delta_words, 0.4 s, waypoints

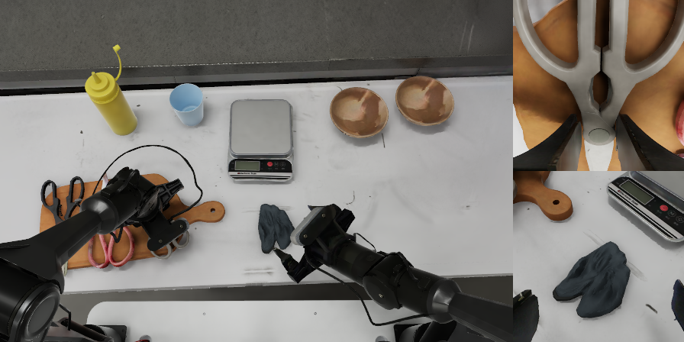R 67 777 204, -55 67 50, 67 0 74, 99. L -235 830 266, -13 98 18, -83 -1 -56, 25. Camera 863, -1 92 39, 100 1 0

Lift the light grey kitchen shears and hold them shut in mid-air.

R left 29 down 13 near 16 tipnear 15 cw 3 tipright 1 L away 1 open 35
